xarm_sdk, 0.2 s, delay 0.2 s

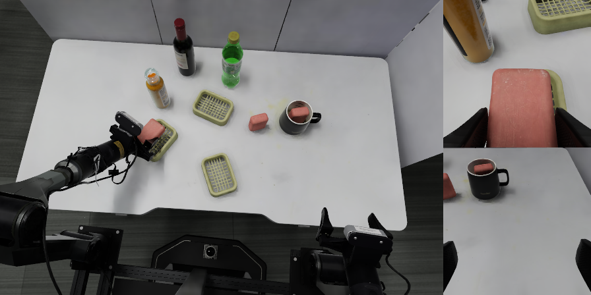R 116 -324 224, 85 -6 -52, -5 -100 3, 99. L 324 205 80, 60 -36 -71, -54 -84 -3, 55. Camera 41 -29 921, 30 1 -95, 8 -100 1
right.set_servo_cartesian([115.6, -324.3, 224.0, 177.0, -58.7, -0.4])
right.set_gripper_position(850)
left.set_servo_cartesian([324.0, 205.4, 80.3, -177.8, -44.4, -34.5])
left.set_gripper_position(467)

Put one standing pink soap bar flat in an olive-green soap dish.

right.set_servo_cartesian([115.7, -324.4, 224.1, 177.0, -58.7, -0.3])
left.set_servo_cartesian([318.4, 195.9, 70.9, -179.3, -45.3, -33.3])
left.set_gripper_position(361)
